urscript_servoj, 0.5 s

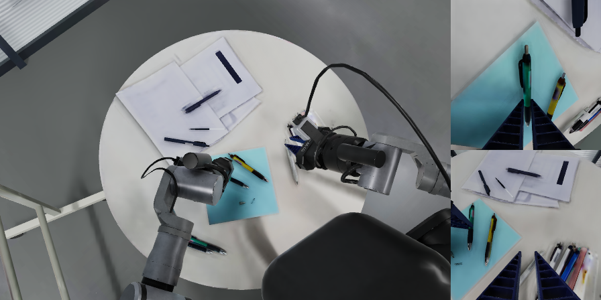R joints 11 -60 16 -127 -27 39 -65, 352 -266 106, 68 25 -69, 34 -94 0, 21. L joints -49 10 -43 -67 45 68 14, 380 -84 19, 11 -37 -92, 47 -80 37, 12. Camera 167 65 1108, 25 -17 -95, -56 -83 0
servoj([0.1865, -1.0480, 0.2857, -2.2212, -0.4790, 0.6829, -1.1315]) # right
rq_move(202) # right
servoj([-0.8563, 0.1771, -0.7575, -1.1670, 0.7894, 1.1840, 0.2448]) # left
rq_move(225) # left

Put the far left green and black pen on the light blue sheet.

rq_move(200) # right
servoj([-0.9020, 0.2402, -0.8184, -1.2556, 0.8488, 1.2119, 0.1602]) # left
rq_move(202) # left
